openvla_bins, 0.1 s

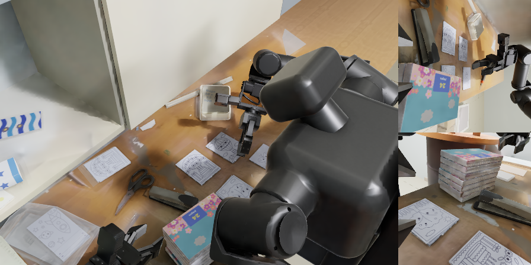R 137 60 1152, -24 95 -20, -7 19 98, 55. L -119 257 913, 56 -30 77, 80 45 -41, 48. Camera 986, 0 -69 -72

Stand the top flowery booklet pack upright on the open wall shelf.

124 135 119 120 130 122 129 132 130 124 128 135 132 110
